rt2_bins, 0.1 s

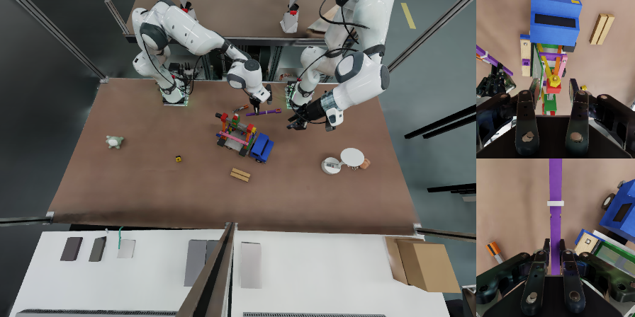R 268 141 198, 3 19 -98, 100 4 4, 14. L 479 272 410, -6 -51 -86, 96 -25 9, 38. Camera 877 25 1053, -31 0 -95, -2 100 0

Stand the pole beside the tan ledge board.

0 130 124 133 130 128 128 255 129 125 129 125 128 130 142
